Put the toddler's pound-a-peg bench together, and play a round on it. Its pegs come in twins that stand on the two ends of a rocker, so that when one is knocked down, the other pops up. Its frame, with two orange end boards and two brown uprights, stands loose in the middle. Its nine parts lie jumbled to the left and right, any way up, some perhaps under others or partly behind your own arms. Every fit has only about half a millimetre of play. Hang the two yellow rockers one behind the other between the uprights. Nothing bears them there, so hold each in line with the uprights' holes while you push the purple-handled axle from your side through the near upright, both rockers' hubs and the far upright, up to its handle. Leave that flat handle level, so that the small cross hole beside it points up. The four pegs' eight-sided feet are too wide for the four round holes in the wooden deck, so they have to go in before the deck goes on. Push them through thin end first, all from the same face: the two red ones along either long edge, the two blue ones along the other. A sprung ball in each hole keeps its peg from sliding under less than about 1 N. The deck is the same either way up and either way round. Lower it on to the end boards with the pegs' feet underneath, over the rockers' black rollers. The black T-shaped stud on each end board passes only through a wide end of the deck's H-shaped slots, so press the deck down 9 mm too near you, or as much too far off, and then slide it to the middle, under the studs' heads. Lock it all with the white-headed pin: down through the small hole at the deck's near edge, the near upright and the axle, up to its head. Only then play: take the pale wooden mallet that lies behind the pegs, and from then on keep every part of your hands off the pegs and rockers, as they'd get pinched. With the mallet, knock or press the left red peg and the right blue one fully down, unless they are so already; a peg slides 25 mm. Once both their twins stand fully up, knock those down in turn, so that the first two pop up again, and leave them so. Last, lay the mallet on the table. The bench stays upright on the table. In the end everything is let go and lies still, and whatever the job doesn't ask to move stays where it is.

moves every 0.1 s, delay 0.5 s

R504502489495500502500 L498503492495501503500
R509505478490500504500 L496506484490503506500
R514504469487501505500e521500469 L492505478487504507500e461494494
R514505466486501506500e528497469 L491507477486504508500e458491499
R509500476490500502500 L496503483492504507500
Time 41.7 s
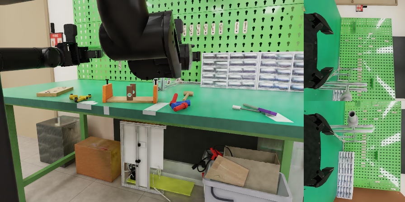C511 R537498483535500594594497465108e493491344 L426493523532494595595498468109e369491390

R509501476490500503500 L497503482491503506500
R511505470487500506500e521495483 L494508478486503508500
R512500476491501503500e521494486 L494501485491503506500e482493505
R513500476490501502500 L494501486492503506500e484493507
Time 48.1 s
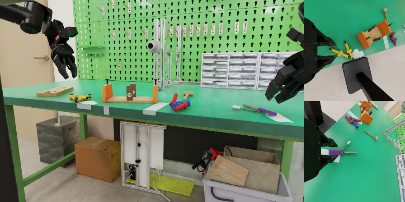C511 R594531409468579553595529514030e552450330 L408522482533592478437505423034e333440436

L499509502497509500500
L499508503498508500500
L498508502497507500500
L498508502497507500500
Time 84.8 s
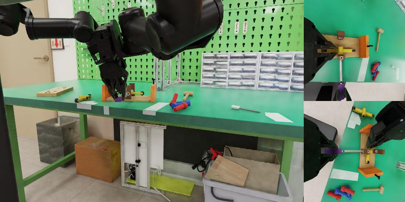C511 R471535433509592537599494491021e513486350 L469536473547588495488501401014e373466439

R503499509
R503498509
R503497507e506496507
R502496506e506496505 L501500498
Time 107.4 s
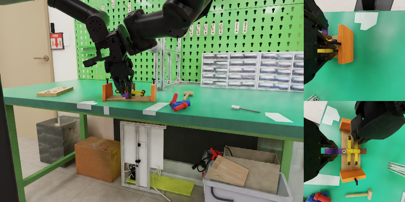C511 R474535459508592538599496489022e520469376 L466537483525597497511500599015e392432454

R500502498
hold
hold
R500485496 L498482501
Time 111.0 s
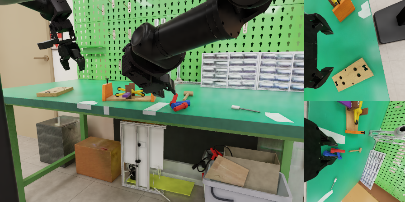C511 R516530435549548572587468462039e538470333 L400519512512597520413501549108e348426450

L473516513500486500500
L473517510500487501500
L476518509500488501500
L479517509500489500500
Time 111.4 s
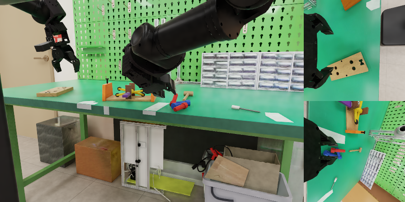C511 R516530435549549572587469462039e538470332 L390522516508597521406500533108e346428448

L480516507500491500500
Re496503496 L485513506500493500500
Re496504495 L490509504499495500500
L492507503499495500500
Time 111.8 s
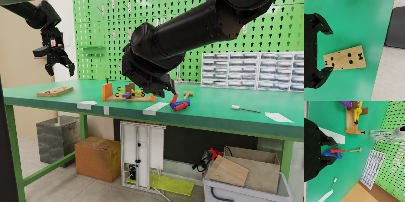C511 R516530435549549572587469462039e538471332 L381528521504597523401500516108e347431448

L493506503500496500500
L493506503500497501500
L494505503500497501500
L495505502500497500500
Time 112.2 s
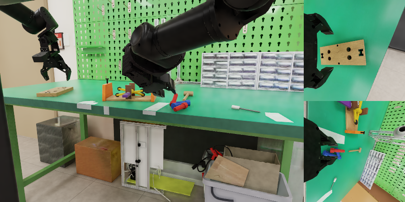C511 R516530435549549572587469462039e537471331 L374533524501597523400500504108e349434448

L494505502500497500500
L494505502500497500500
L497503502
hold
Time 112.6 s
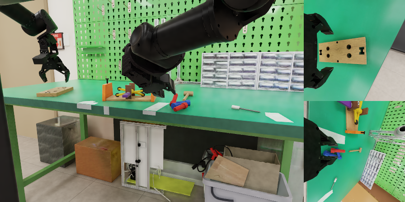C511 R516530435549549572587469462039e537471331 L371535525500597523400500500108e350435449

hold
hold
hold
L502508500
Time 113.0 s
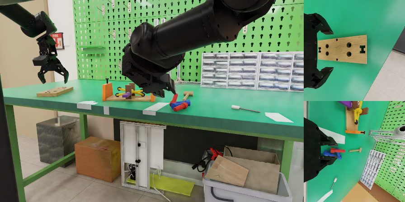C511 R516530435549549572587469462039e537471330 L369537526499597523400499497108e351436449

L503515500
L503517499
L501513499
L500510500
L499509501
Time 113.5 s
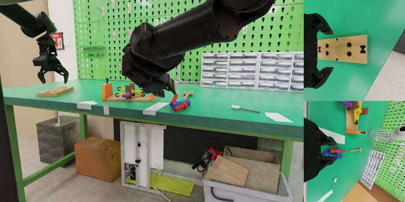C511 R516530435549549572587469462039e537471330 L370537526499597523400500496108e353437449

L499508501
L499508501
L500508501
L500507500
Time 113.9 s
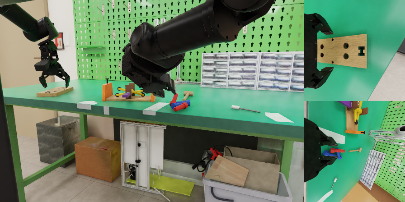C511 R516530435549549572587469462039e537471330 L371543526499597522400500497108e356440450

L499504500
L499502500
L499500500500500499460
L500500500500500499460
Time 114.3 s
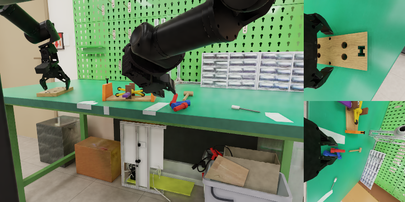C511 R516530435549549572587469462039e537471330 L371546526499597523400500496108e360442450

L498500500500500500460
L498500500500500500460
L499500500500500500460
L499500500500500500460
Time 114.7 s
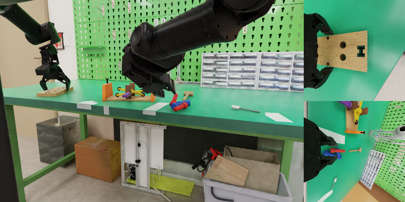C511 R516530435549549572587469462039e537471330 L371547526500597523400501497101e361443450

hold
hold
hold
hold
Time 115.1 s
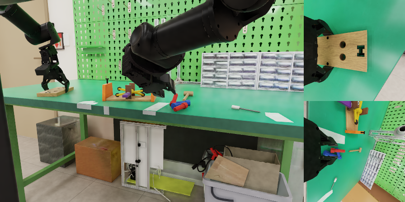C511 R516530435549549572587469462039e537471330 L371547526500597523400501497096e360442450

L502485499
L504471498499500499490
L521461493499502494490
L535460487499504490490
L541460482499505489490
L539459481499505489490
L540459481498505489490
L540460481498505489490
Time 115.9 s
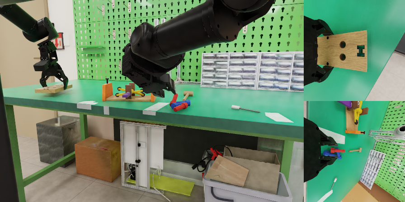C511 R516530435549549572587469462039e537471330 L372539523501598520400502497096e353438449

L537467483499505490490
L532474484499504491490
L530478485499504492490
L532482485499504492490
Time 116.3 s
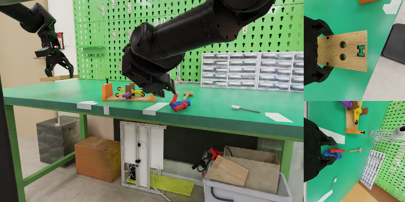C511 R516530435549549572587469462039e537471330 L387525514517597516401516503096e342431445

L534485484499504491490
L534487482498504491490
L533491481498504491490
L534494481498504491490e500509498
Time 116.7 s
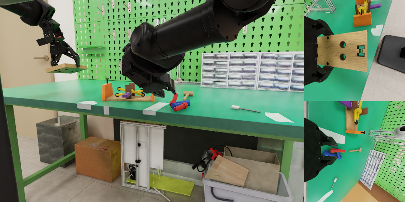C511 R516530435549549572587469462039e537471330 L400515507529595512405529508096e338429444

L535496480498504491490e501511499
L536498479497504490490
L536498478497504490490
L535498479498504491490
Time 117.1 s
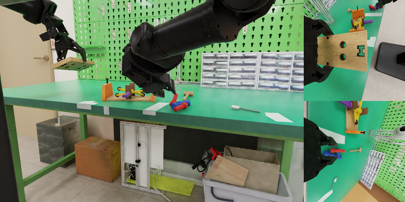C511 R516530435549549572587469462039e537471330 L413510500541591508409540512096e337429443

L523497487499503494490
L523497487499503494490
L529497484498503492490
L536497478497504491490
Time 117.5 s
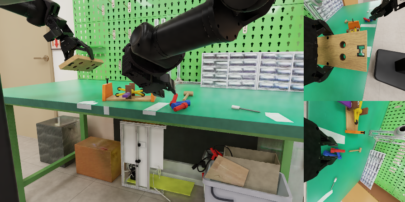C511 R516530435549549572587469462039e537471330 L425510492552585502415551515096e338432443

L523497487499503494490
L523497487499503494490
L529497484498503492490
L536497478497505491490
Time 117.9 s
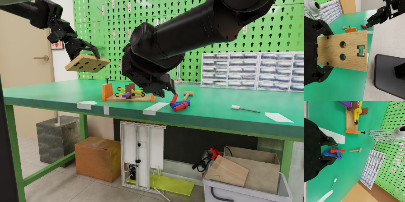C511 R516530435549549572587469462039e537471330 L435510486560580498421560517096e339434443

L535496479498505491490
L535496480498504490490
L535496479497504490490e513516500
L522497486498502495490
